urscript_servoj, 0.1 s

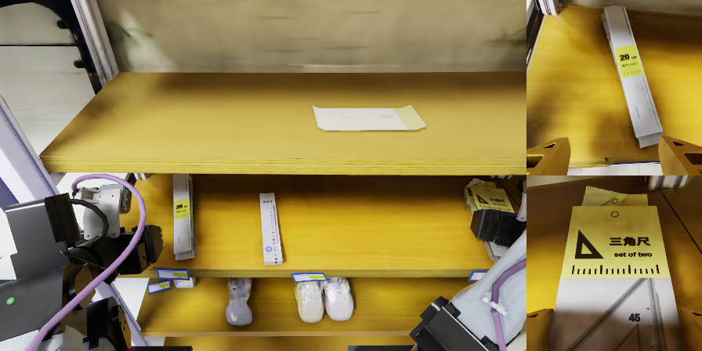R joints -60 100 32 25 -40 -30, 271 -486 29, 83 -16 -53, -20 -98 -2, 74. L joints 21 5 15 -48 24 7, 179 227 104, 82 -11 -56, -4 -99 14, 53. Camera -155 6 526, 76 1 -65, 0 -100 -1
servoj([-1.0493, 1.7535, 0.5499, 0.4439, -0.6962, -0.5287]) # right
rq_move(53) # right
servoj([0.3627, 0.0862, 0.2680, -0.8338, 0.4102, 0.1236]) # left
rq_move(111) # left

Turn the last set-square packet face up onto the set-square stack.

servoj([-1.0504, 1.7546, 0.5453, 0.4504, -0.6929, -0.5265]) # right
rq_move(76) # right
servoj([0.3671, 0.0862, 0.2680, -0.8339, 0.4130, 0.1252]) # left
